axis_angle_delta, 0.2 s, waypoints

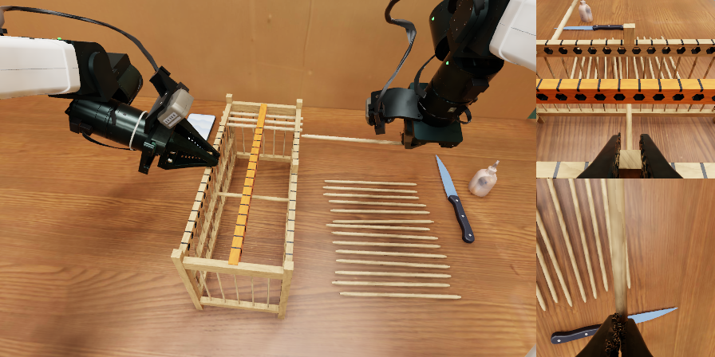R 430 -256 176, 30 -4 -95, 95 -4 30, 5. L 352 79 187, -3 -91 -41, -100 4 0, 12. Camera 23 -31 523, 66 3 -75, 7 -100 2

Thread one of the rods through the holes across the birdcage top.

right position: -0.1 2.0 0.0; rotation: -0.13 0.44 -0.89 0.4; gripper: 0.0
left position: 0.0 0.0 -0.6; rotation: 0.63 0.69 -0.36 1.3; gripper: 0.0
